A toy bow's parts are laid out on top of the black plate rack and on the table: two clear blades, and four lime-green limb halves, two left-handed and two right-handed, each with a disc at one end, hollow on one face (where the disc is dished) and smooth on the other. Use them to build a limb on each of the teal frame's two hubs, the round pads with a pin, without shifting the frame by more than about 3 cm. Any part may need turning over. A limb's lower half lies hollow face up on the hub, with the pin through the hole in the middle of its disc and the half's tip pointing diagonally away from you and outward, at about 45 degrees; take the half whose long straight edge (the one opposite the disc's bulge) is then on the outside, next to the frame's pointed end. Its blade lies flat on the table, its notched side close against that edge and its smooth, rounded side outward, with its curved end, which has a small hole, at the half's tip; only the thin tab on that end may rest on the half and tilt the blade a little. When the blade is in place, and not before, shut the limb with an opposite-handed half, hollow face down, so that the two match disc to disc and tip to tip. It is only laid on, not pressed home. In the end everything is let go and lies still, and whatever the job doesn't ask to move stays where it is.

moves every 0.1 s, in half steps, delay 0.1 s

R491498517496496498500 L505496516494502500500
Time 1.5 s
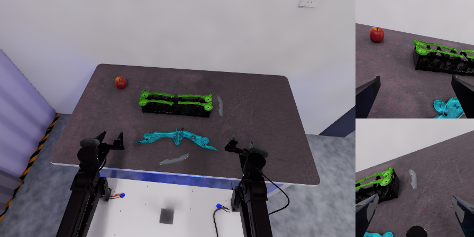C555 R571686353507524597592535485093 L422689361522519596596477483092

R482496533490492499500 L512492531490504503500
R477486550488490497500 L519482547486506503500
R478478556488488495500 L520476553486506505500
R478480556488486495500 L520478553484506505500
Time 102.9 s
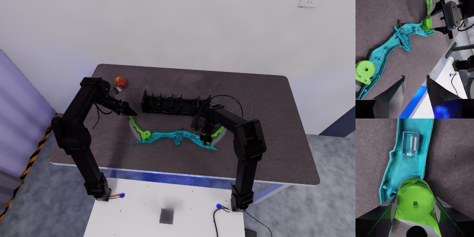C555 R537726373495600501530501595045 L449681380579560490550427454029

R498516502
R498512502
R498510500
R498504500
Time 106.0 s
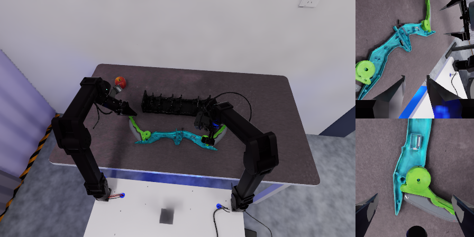C555 R538710369491599510530493595092 L449681380579560490550427454029

hold
hold
hold
hold
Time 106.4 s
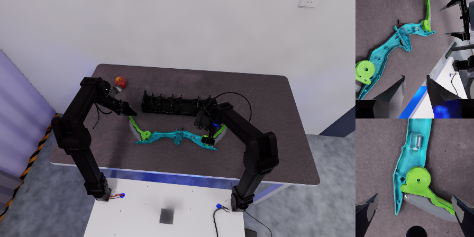C555 R538710369491599510530493595092 L449681380579560490550427454029

done
